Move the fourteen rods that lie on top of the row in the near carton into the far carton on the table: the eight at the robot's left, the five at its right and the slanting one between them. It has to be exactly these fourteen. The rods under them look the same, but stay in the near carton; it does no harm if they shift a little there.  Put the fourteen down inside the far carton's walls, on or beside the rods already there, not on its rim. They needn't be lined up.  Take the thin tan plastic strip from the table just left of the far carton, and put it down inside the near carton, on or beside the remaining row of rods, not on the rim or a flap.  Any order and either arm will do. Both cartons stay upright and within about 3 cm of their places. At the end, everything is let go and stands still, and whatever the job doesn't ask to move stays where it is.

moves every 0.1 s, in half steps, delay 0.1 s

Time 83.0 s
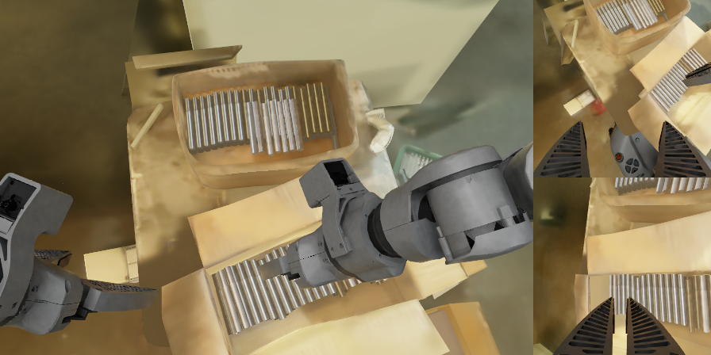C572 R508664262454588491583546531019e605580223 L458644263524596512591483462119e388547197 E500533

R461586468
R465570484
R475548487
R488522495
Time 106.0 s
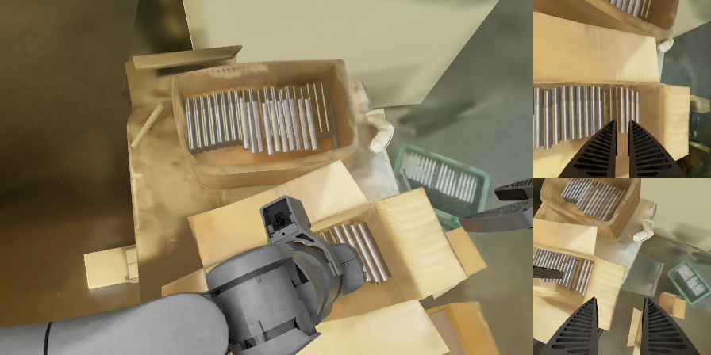C572 R584647288470595511579518559071e627555206 L539673273539589522583456534018e429564227 E500533

L520546500
L510522501
L504508500
hold
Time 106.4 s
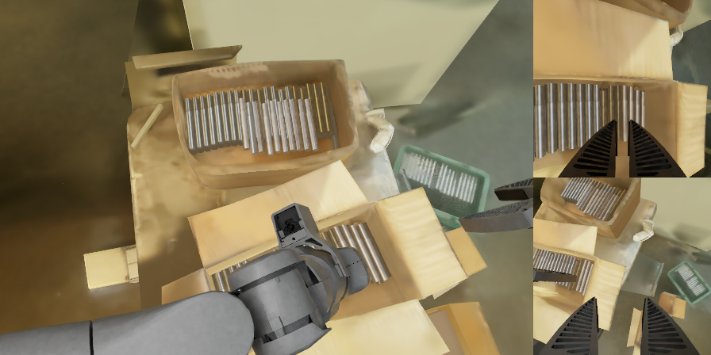C572 R584647288470595511579518559071e627555206 L541678273539590521583456534018e434568228 E500533

hold
L503508508
L507516513
L507520513
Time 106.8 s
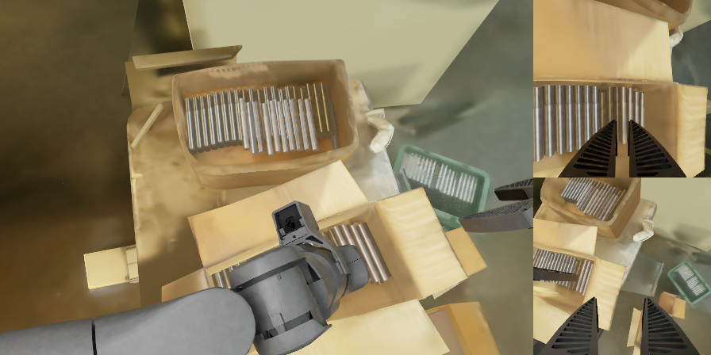C572 R584647288470595511579518559071e627555206 L542680274539590522583456534018e435569228 E500533

L505520515
L503516512500498500500
L503512508
L504510504
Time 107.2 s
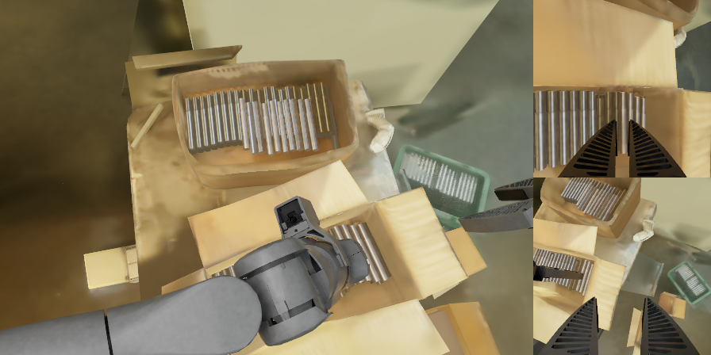C572 R584647288470595511579518559071e627555206 L543683276539590522583456534018e437570228 E500533

L502508504
L502506500500500500495
L500504500500500500495
L500502500500500500492
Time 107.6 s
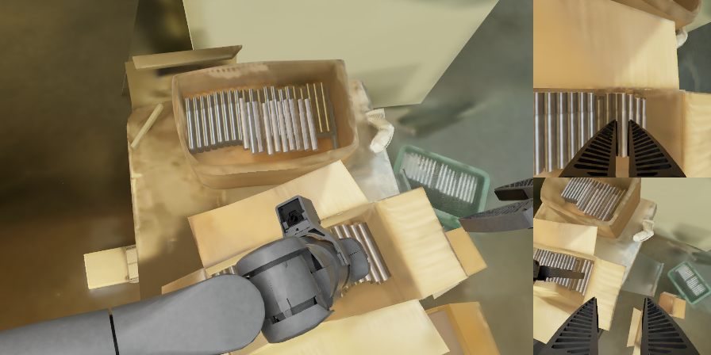C572 R584647288470595511579518559071e627555206 L543683277539589522583456534015e438570228 E500533

L498504500500500500493
L498502500500500500495
L500502500500500500495
L496488496500500500495
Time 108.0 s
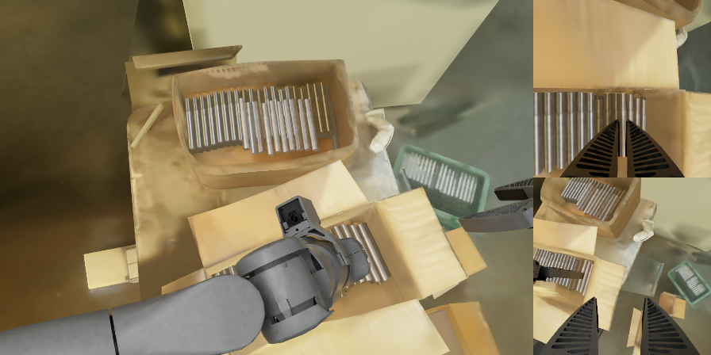C572 R584647288470595511579518559071e627555206 L543683277539589522583455534010e437570228 E500533

L495474489500500500505
L490436481
L484406476502500500500
L476388481508504505500
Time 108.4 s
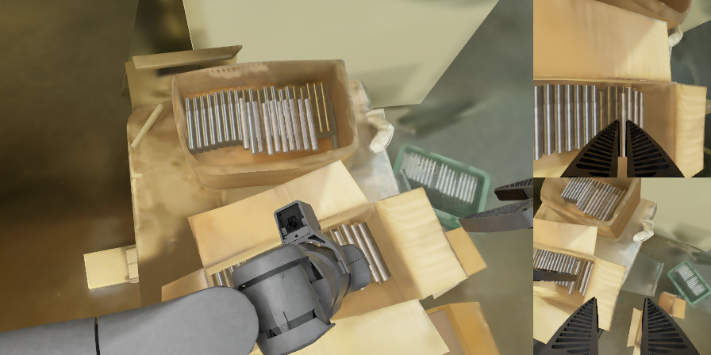C572 R584647288470595511579518559071e627555206 L541673272539590522583456534010e433565228 E500533

L469382487513508511500
L450406533517510514500
L432434580516510516500e482410502
L416466610516510516500e490420501
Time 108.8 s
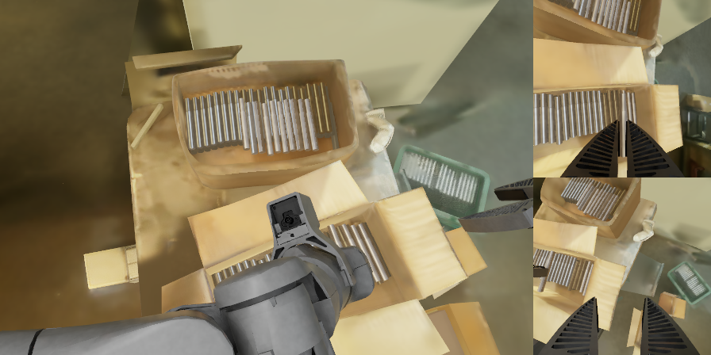C572 R584647288470595511579518559071e627555206 L531658275531591527589462524010e427554228 E500533

L419476626517510514500
L419488626517510516500
L419492624517510516500
L421492621515510514500
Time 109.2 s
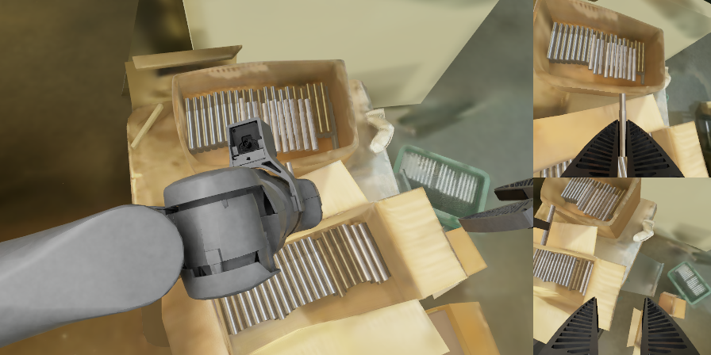C572 R584647288470595511579518559071e627555206 L514656300524591535595470513010e428545229 E500533

L421494621515510514500
L424496619515510516500
L426498617515510516500
L449530589511508511500
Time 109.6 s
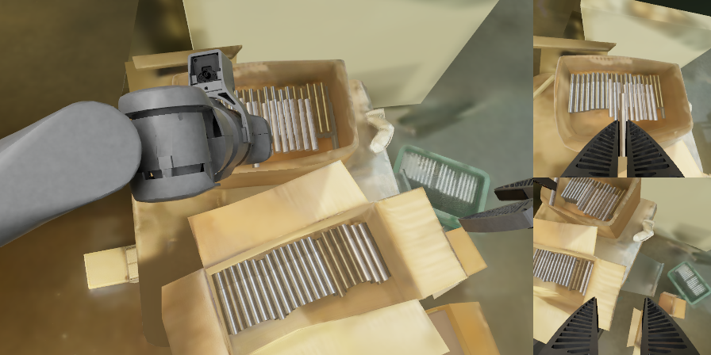C572 R584647288470595511579518559071e627555206 L498657324517589542598479503010e435544230 E500533

L469562563505506507500
L497588528
L511594507
L516574498e534554499
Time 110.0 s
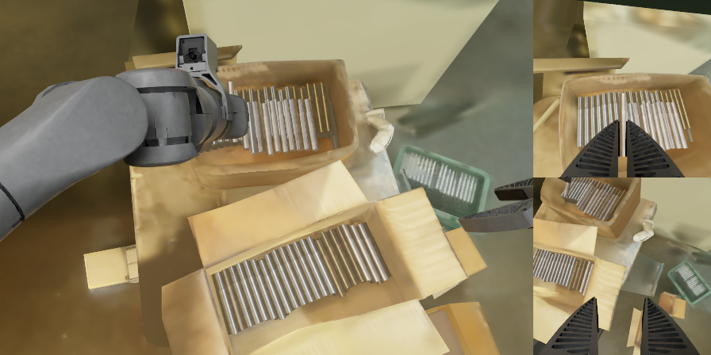C572 R584647288470595511579518559071e627555206 L494671333516588544598482500010e445550232 E500533

L510548499e522540498
L507530495498500500514
L504510496500500500509
L504500498
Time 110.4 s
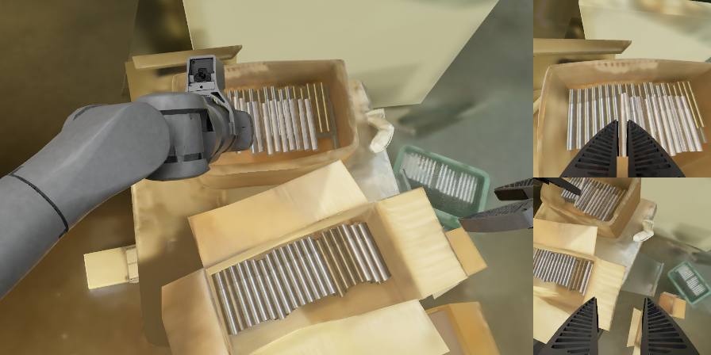C572 R584647288470595511579518559071e627555206 L495678333516588544598483500019e449557232 E500533

hold
L500498504
L502498504
hold
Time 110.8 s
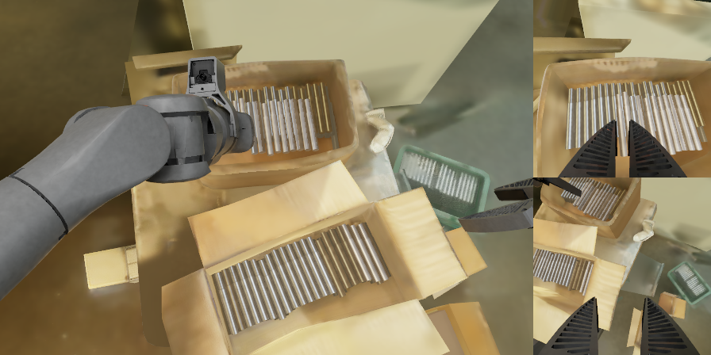C572 R584647288470595511579518559071e627555206 L495678333516588544598483500019e449557232 E500533

hold
hold
L499486494498498498500
L497474486496498496500
L493438469493494491500
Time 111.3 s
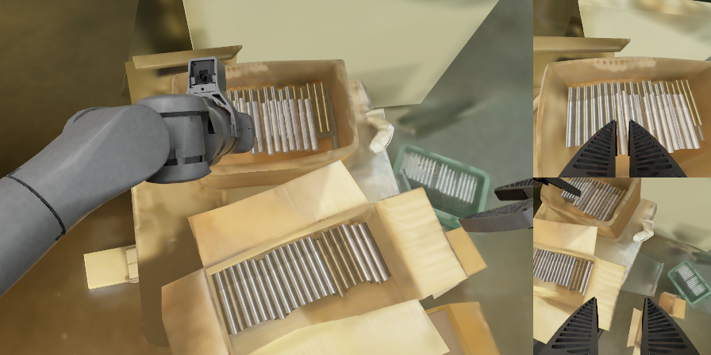C572 R584647288470595511579518559071e627555206 L495676331517589543598481501019e444555231 E500533

L493410453489490487500
L521422428487488485500
L552446407485486484500
L577476393484488482500e449512485
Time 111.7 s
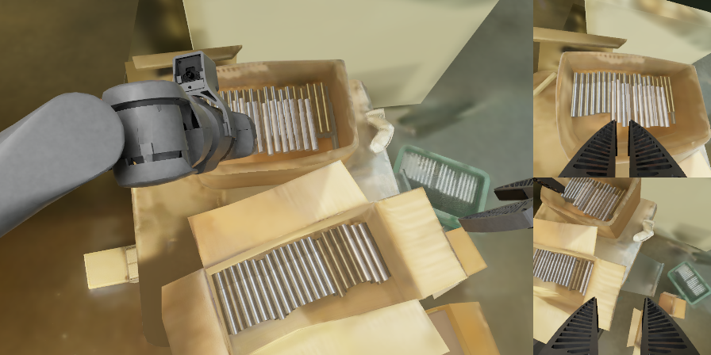C572 R584647288470595511579518559071e627555206 L501662316523590536595472511019e430550229 E500533

L585492392484488482500e469524489
L588510382484488484500
L594506385484488484500
L596504385484488482500
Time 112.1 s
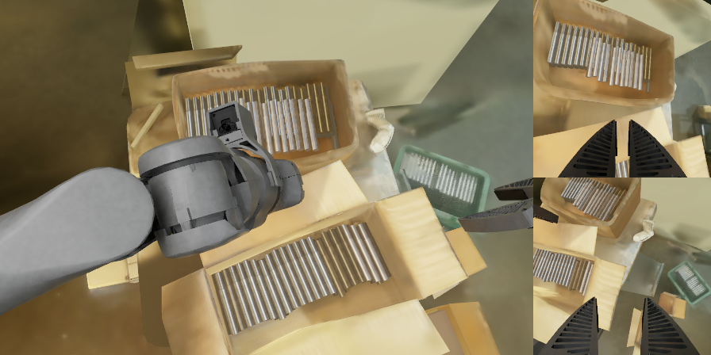C572 R584647288470595511579518559071e627555206 L519660295531591529590462523019e426554228 E500533

L596504385484490484500
L591524397483490486500e525528507
L587542412485492486500e535534508
L567566453493496491500
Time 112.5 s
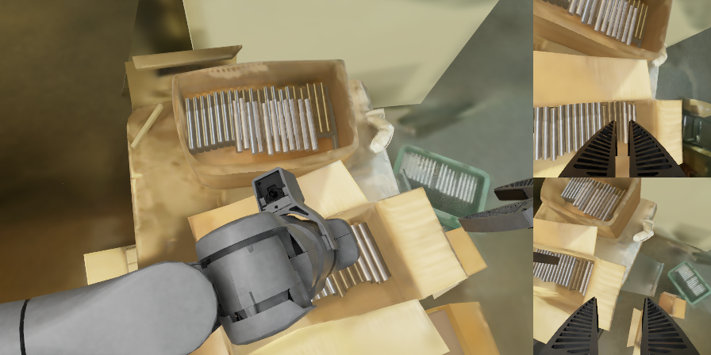C572 R584647288470595511579518559071e627555206 L538664276538589523583456534019e429561228 E500533

L548586481
L528572499
L520548498
L510524497
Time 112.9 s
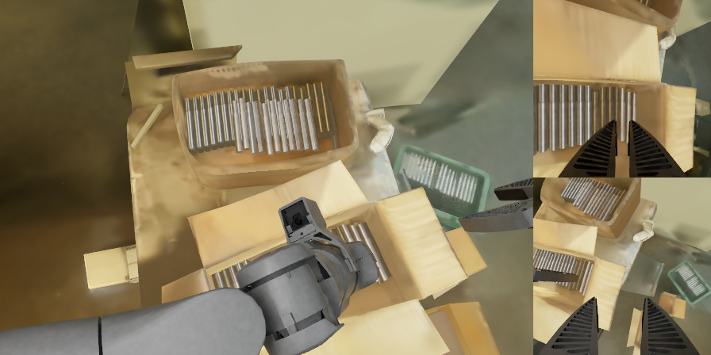C572 R584647288470595511579518559071e627555206 L545677275539589523582455535019e436567229 E500533

L502510496
L500502498
hold
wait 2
L502510504
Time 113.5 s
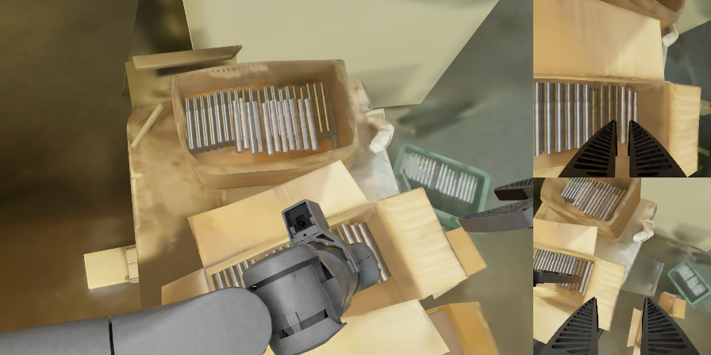C572 R584647288470595511579518559071e627555206 L545678274539589522582455535019e438568229 E500533

L503518510
L505520511
L505520511
L505516507
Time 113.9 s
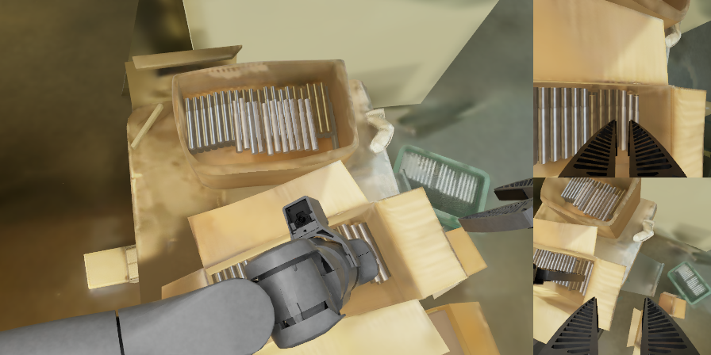C572 R584647288470595511579518559071e627555206 L546682277539589522582455534019e440569229 E500533

L504512504498502502500
L504508502
L502506500
L502502498500500500495
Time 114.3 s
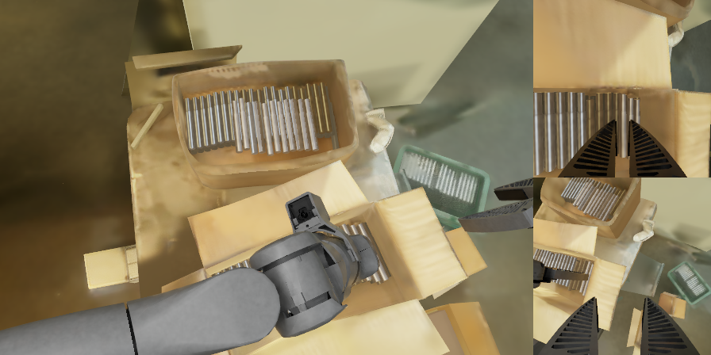C572 R584647288470595511579518559071e627555206 L546683278539590522583456534019e442570229 E500533

L500502498500500500495
L500502498500500500492
L498504496498500500493
L498504496498500500494
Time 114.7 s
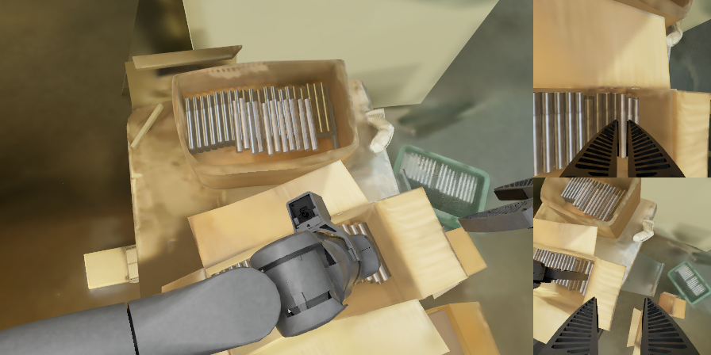C572 R584647288470595511579518559071e627555206 L547683278539589522583455534010e442570229 E500533

L498502496498500500495
L498502498500500500495
L498502498500500500495
L500502498500500500505
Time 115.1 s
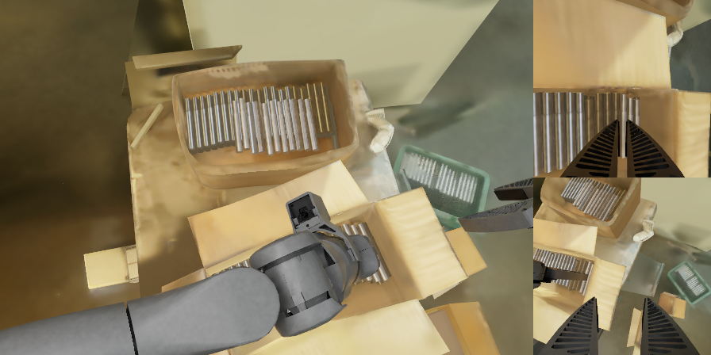C572 R584647288470595511579518559071e627555206 L546683278539589522583455534010e442570229 E500533

hold
hold
L499486494
L495472489
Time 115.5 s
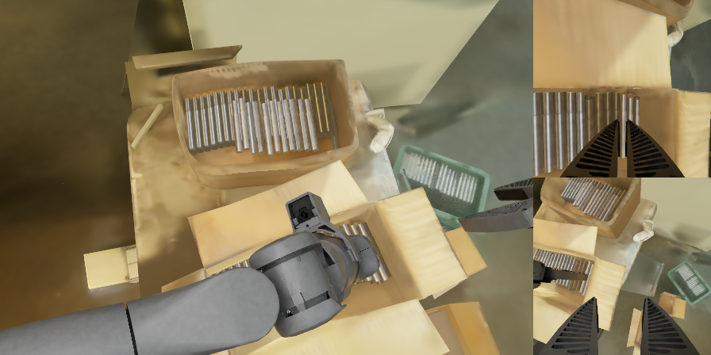C572 R584647288470595511579518559071e627555206 L546683277539590521583456534010e440569229 E500533

L489434485
L484404480502500500500
L475386485509504507500
L467378493513508513500
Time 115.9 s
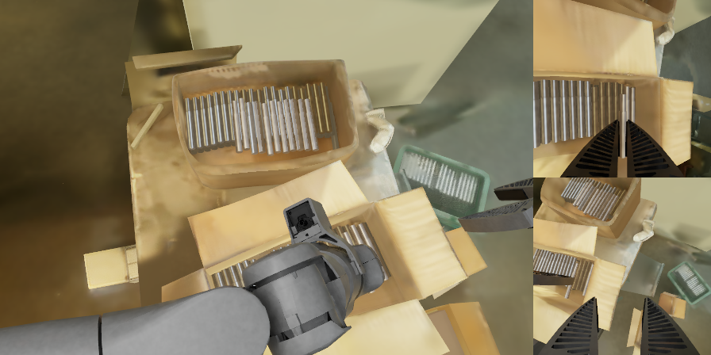C572 R584647288470595511579518559071e627555206 L543668271537590521585458532010e434562229 E500533

L446402541516510518500
L425434585518510518500
L412468610516510518500e492426501
L407486621516508518500e502436500
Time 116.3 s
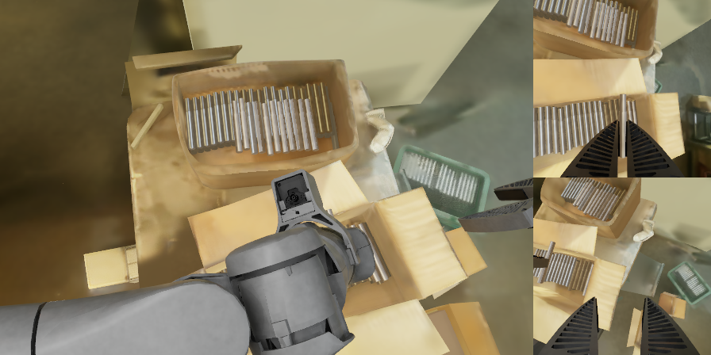C572 R584647288470595511579518559071e627555206 L529657282527592527592467521010e431550230 E500533

L410482630516508518500
L413486628516510518500
L413490622516510518500
L413492620514510518500
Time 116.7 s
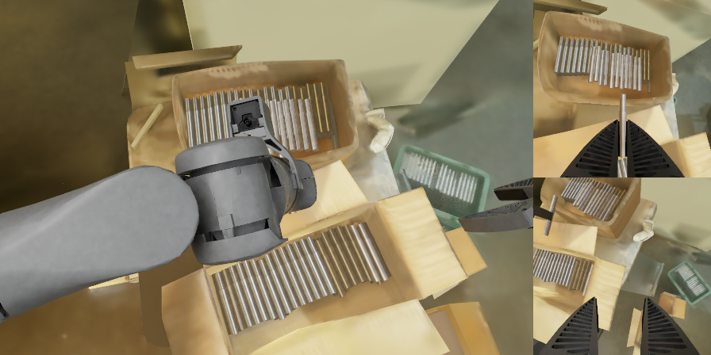C572 R584647288470595511579518559071e627555206 L510656306517592535596477513010e433543230 E500533

L416492618514510518500
L416494618514510518500
L439526590511508513500
L461558566509504509500
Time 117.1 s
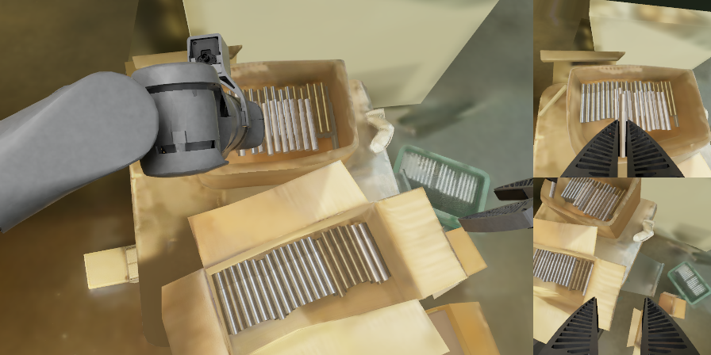C572 R584647288470595511579518559071e627555206 L493658328509590543599487505010e441544231 E500533

L489586531
L503596510
L508574501
L508548499
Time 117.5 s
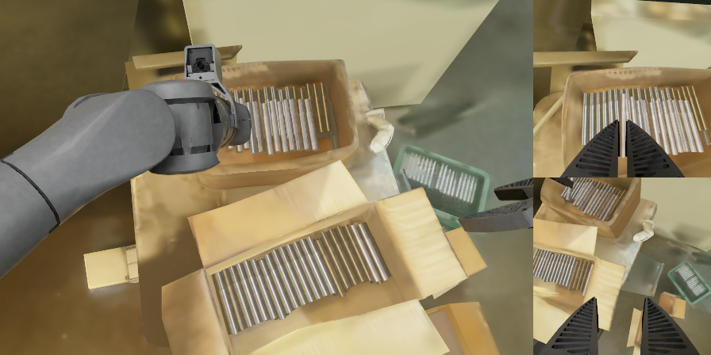C572 R584647288470595511579518559071e627555206 L491675332508589544599489504010e449552232 E500533

L506520501500502500514
L502506502500502500509
hold
hold
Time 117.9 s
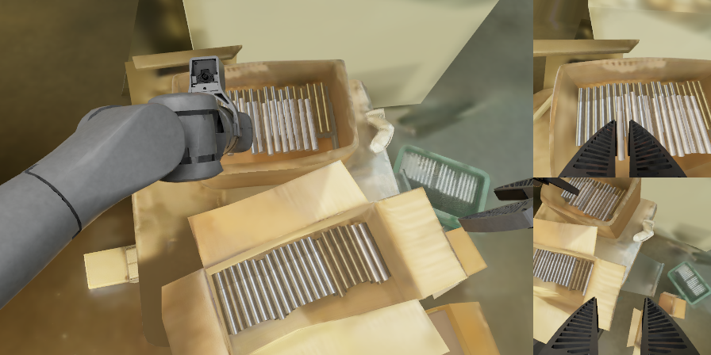C572 R584647288470595511579518559071e627555206 L492678332508589544599489504019e452555232 E500533

hold
hold
hold
L501484494498498498500
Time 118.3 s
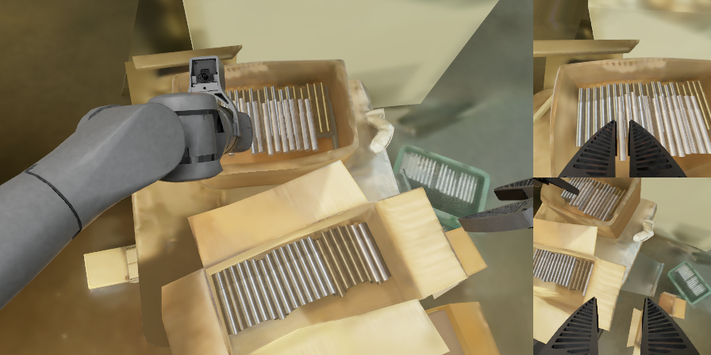C572 R584647288470595511579518559071e627555206 L492678333508589544599489503019e451554232 E500533

L499470486496498496500
L501434468493494489500
L501406452489490485500
L533420431488488481500
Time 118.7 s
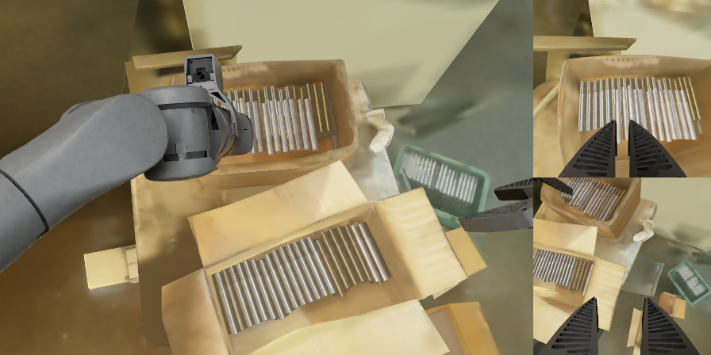C572 R584647288470595511579518559071e627555206 L494668324513591538598483507019e442549231 E500533

L565446410488488479500
L589476396488488481500e451508489
L595492397486488480500
L602506390484490480500
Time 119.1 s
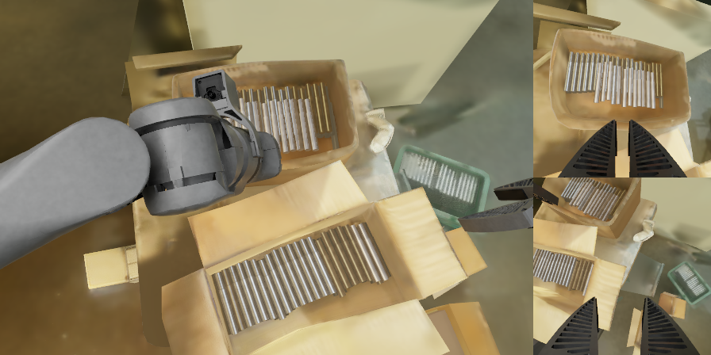C572 R584647288470595511579518559071e627555206 L510660305523592532594470517019e430547229 E500533

L602504390486490480500
L604502390486488480500
L602504388484488480500
L601522400484490482500
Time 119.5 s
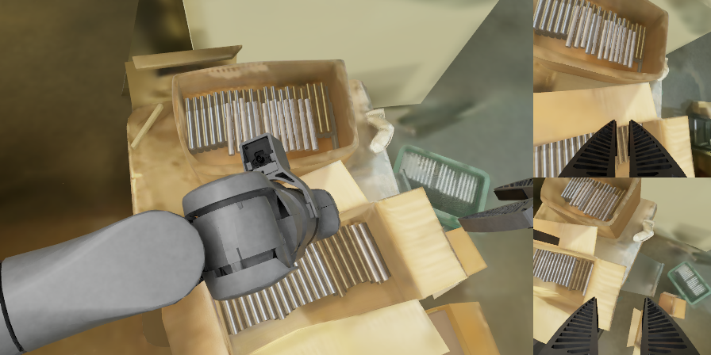C572 R584647288470595511579518559071e627555206 L531660284534591525587460528019e431553229 E500533

L595538411485492484500
L576564447491496491500
L554586479
L530574499
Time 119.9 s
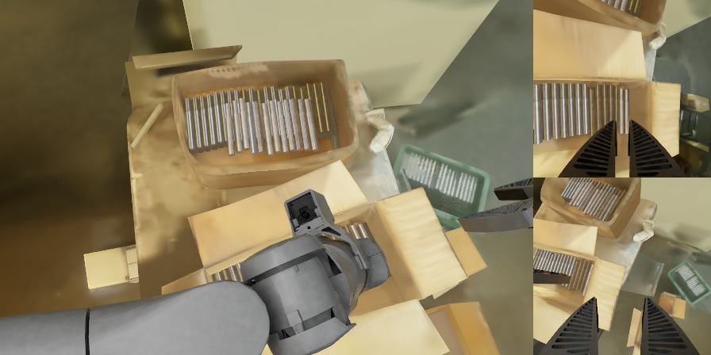C572 R584647288470595511579518559071e627555206 L546672274539590521583456533019e437562230 E500533

L522550498
L510522499
L504508498e500512498
Le496510498
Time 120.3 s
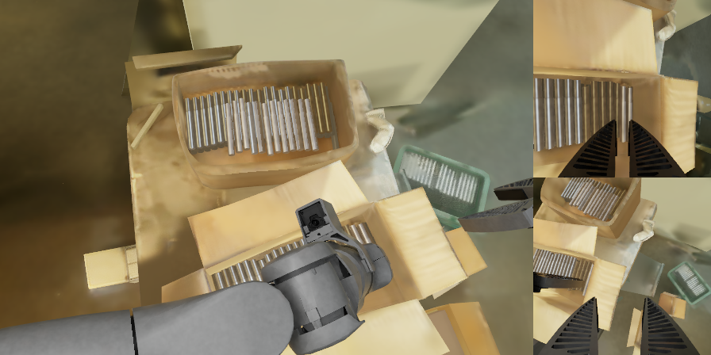C572 R584647288470595511579518559071e627555206 L549678274539590521583456533019e442566230 E500533

hold
hold
hold
hold
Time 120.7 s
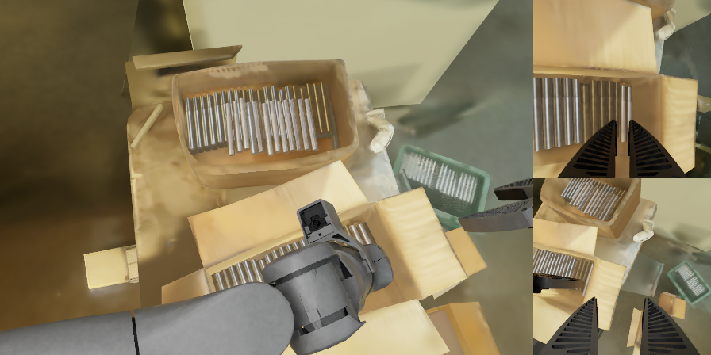C572 R584647288470595511579518559071e627555206 L549678274539590521583456533019e442568229 E500533

L499508506
L503516512
L507518513
L505518511
L505516509
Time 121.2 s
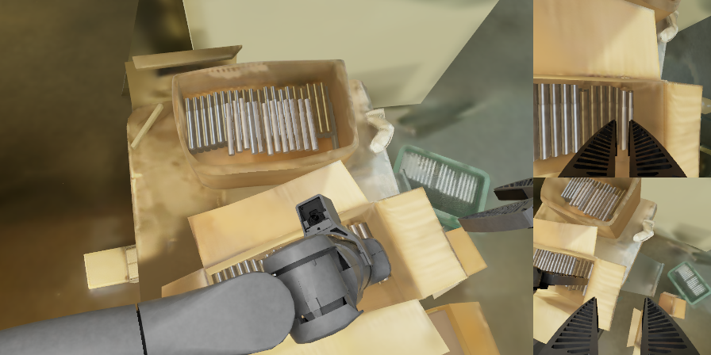C572 R584647288470595511579518559071e627555206 L549681277539590521583456534019e444568229 E500533

L505512507
L504510500
L504508498
L504504498500502498495
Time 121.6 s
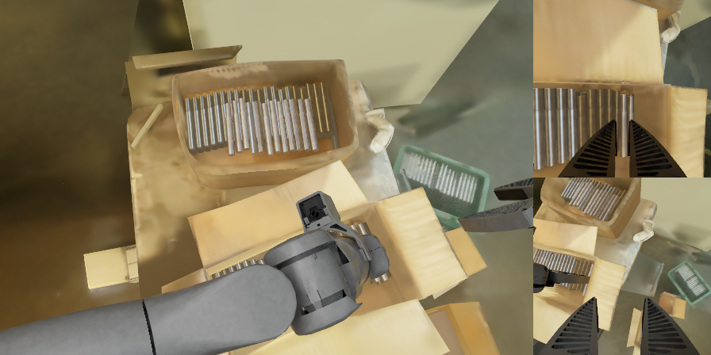C572 R584647288470595511579518559071e627555206 L549683278539590521583456534019e445569229 E500533

L504502498500502498495
L500502500500500500492
L500502500502500500493
L500502500502500500495
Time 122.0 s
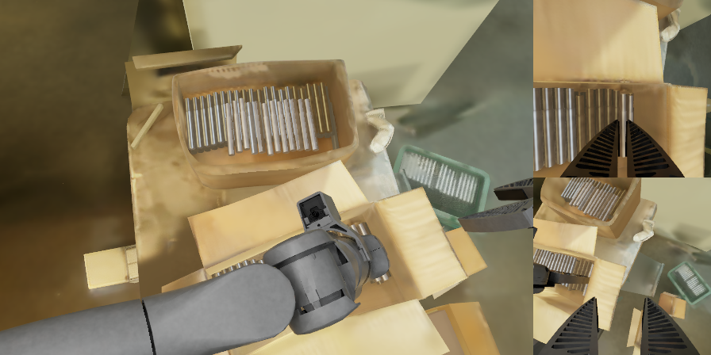C572 R584647288470595511579518559071e627555206 L550683277540589521583456533010e445569229 E500533

L500502500500500500495
L500502500500500500495
L500502498500500500505
L496486496
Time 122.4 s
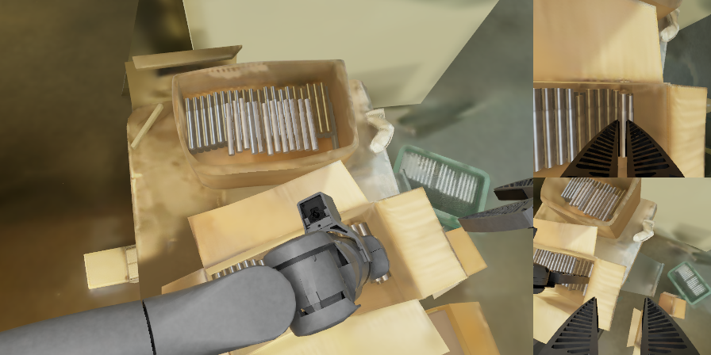C572 R584647288470595511579518559071e627555206 L550683277540589521583455533010e444569229 E500533

L493470493
L485432486
L480402482502500502500
L471384487509504511500
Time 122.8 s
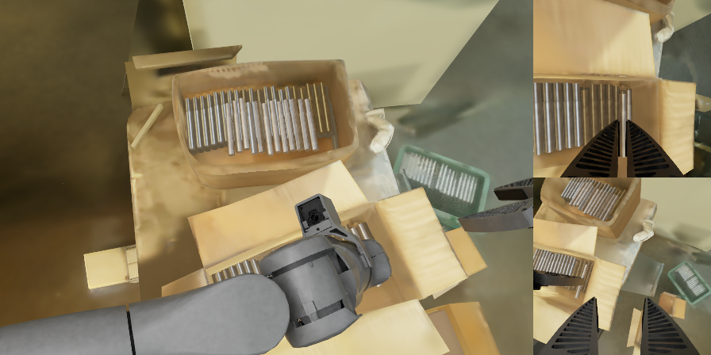C572 R584647288470595511579518559071e627555206 L547672274539590521584456532010e440563230 E500533

L465378492512506517500
L442408536514508520500
L418442578516508520500
L401472603516508522500
